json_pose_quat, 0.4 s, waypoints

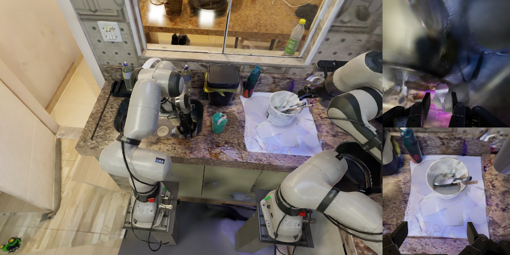R 344 -365 565, 45 1 -89, 1 -100 0, 89. L 460 174 23, -48 -18 -86, 37 -93 -1, 36. Camera -316 74 1241, 57 6 -82, 9 -100 -1
{"right": {"position": [0.344, -0.365, 0.565], "rotation": [0.002, -0.973, -0.003, -0.231], "gripper": 0.089}, "left": {"position": [0.460, 0.174, 0.023], "rotation": [0.047, 0.947, 0.183, -0.260], "gripper": 0.036}}

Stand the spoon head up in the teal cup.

{"left": {"position": [0.463, 0.172, 0.012], "rotation": [0.048, 0.950, 0.176, -0.255]}}
